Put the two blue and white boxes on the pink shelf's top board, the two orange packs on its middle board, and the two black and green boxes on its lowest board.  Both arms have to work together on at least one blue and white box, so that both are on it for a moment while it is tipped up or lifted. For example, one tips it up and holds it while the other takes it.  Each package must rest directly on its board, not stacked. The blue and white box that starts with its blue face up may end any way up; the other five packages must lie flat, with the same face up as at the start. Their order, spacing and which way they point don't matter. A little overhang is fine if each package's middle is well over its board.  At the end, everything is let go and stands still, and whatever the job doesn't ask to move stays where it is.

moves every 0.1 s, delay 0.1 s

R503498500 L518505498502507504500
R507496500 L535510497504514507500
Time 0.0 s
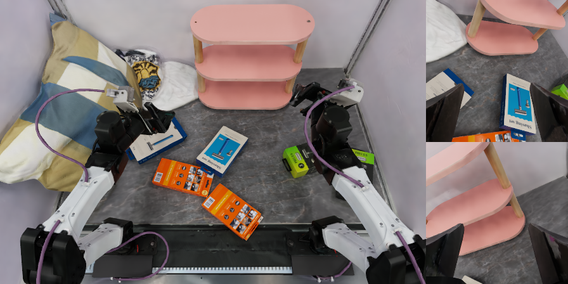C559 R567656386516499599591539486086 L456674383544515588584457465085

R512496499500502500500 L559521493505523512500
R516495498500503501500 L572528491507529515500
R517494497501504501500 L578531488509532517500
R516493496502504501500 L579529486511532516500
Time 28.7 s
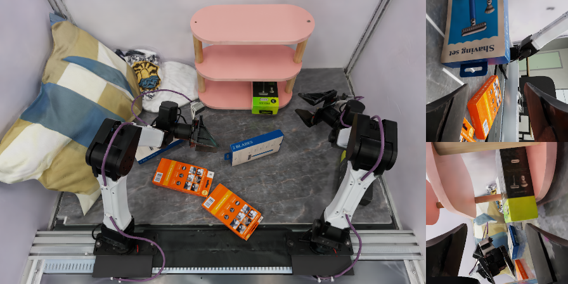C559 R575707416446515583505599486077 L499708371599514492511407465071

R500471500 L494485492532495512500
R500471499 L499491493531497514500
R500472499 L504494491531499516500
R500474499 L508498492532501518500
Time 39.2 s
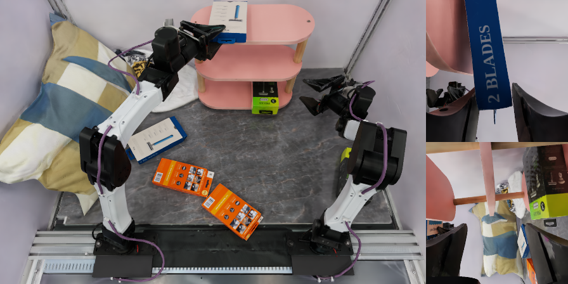C559 R575689417446513583506599489077 L503635425559500580500400500042

L501526505496500502532
L500528503495501503516
L495527496495501503511
L490521489496501502500
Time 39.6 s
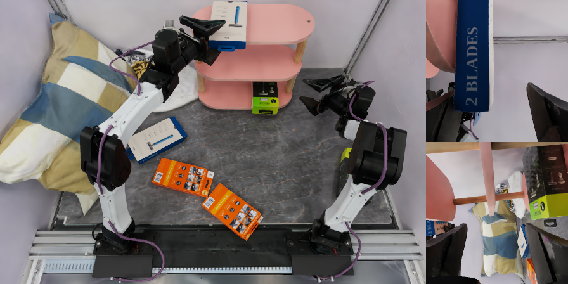C559 R575689417446513583506599489077 L503637425559500580500400499077

L483517478497501502500
L479512471498501502500
L477511467498502502500
L477513468497502502500
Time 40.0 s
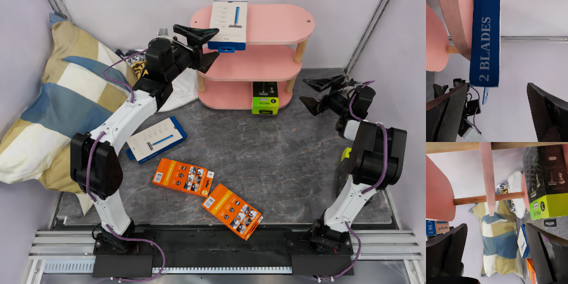C559 R575689417446513583506599489077 L498639419558500581501400500077

L486517480496502503500
L495522491495502503500
L503525500494502503500
L504530503493502504500
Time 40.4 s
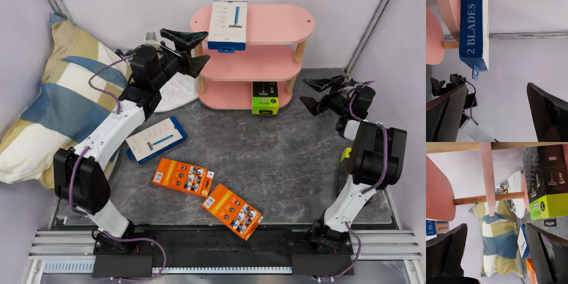C559 R575689417446513583506599489077 L492634411558497581499400497077

L504530503493502504500
L504529503493502504500
L504527503493502504500
L503522504495502503500
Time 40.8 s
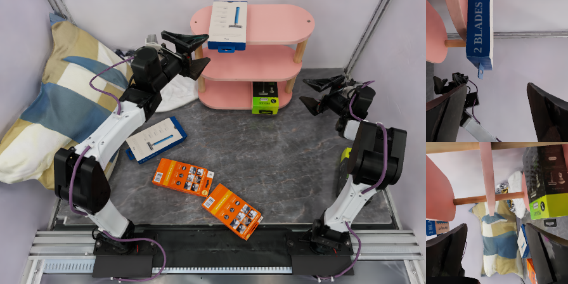C559 R575689417446513583506599489077 L492637411559499581500400499077

L503518504496501503500
L502515504496500502500
L501511504497500502500
L500505502
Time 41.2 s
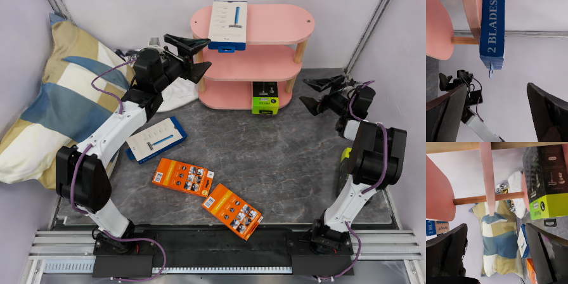C559 R575689417446513583506599489077 L493641411560503580502400502077

hold
L499497500
L499496500
L499496500
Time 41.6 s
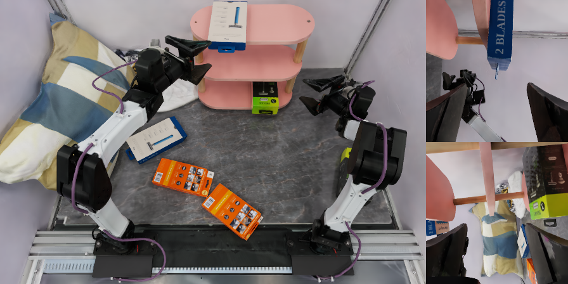C559 R575689417446513583506599489077 L493643412560505580503400504077

L500496500
L500496500
L500496500
L500496500
L500496500
L500496500
R497500498501500498500 L494502490502502505500
R494501496502500497500 L488507480504505511500
R476506483506494487500 L473520470507509523500
R459508472512489478500 L460529462511513532500
R441509461516483470500 L452537457514515536500
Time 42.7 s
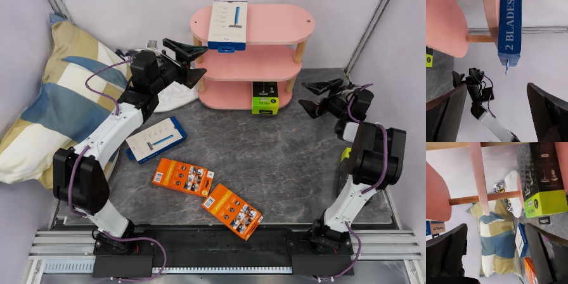C559 R573693414446515583509599487077 L488647409562510578514401501077

R432506456519480467500 L451546455515517538500
R432509455519480465496 L456559453514519537500
R436516455518481465500 L460566453513520537500
R439522454516483464485 L463569451513521535485
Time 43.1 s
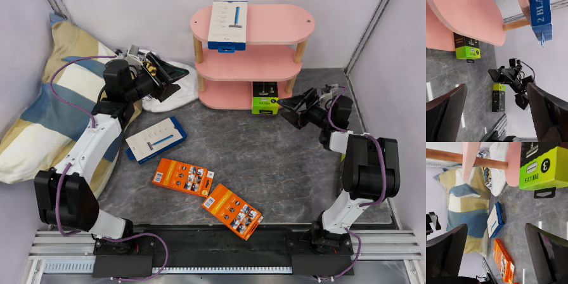C559 R551696400435520573536593507076 L471659399565522573546413485077

R441524454515483464488 L465569450514521534485
R444524453515484464477 L467566449515522532475
R446523452515484464485 L469565449516523531485
R449523451514485464473 L471563450516523529474
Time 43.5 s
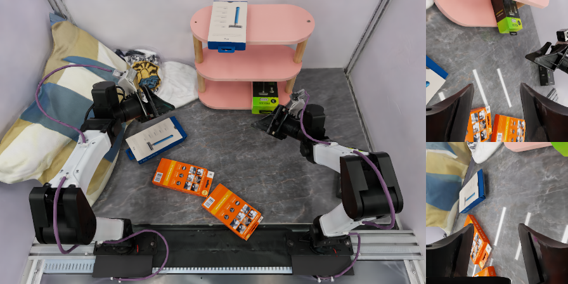C559 R530702385429531563559575530054 L458679386566536566568434468055

R451523450514486464483 L473562449516523528484
R454523450514487464473 L476558449516523525473
R457524449513488464484 L477554449517524524484
R460523448513488465479 L480549450518524522478
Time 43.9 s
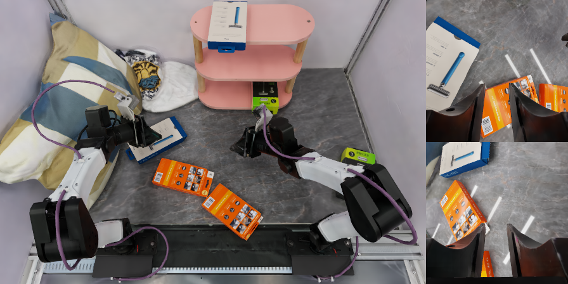C559 R510707367428544553569550552024 L448697374566545560575460448025

R461520449514488466489 L481546451518524520489
R460512454515488469485 L484540454517522518485
R458509458515487471494 L486536457517521516494
R467510469513489475500 L492530465514517512500
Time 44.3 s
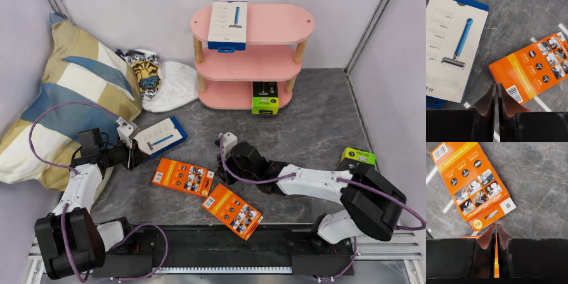C559 R494715346433559545567522570001 L439710362565551557571487431001

R475510477511490480500 L497526471510514507500
R490505492508495486500 L504517480505510503500
R497499500506498492500 L507509485502508499500
R499493504505500496500 L510505488499506497500
